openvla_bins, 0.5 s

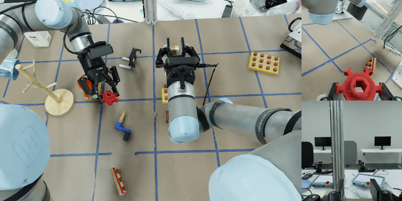R 81 -193 636, -3 -91 42, 100 -5 -3, 43. L -144 -7 670, 39 91 15, -69 39 -60, 64. Camera 802, -5 -42 -91

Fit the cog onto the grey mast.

128 128 128 128 128 128 125 124 134 122 125 131 129 69
